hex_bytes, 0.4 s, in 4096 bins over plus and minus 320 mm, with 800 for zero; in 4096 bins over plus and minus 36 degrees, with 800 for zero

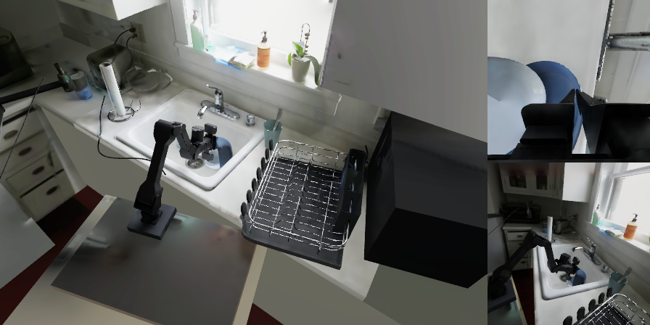R -136 1016 1167, 47 35 81, 15 -93 32, 1. Camera 1000, 0 71 70, 100 0 0

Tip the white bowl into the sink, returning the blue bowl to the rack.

8387F3809809812641FFF
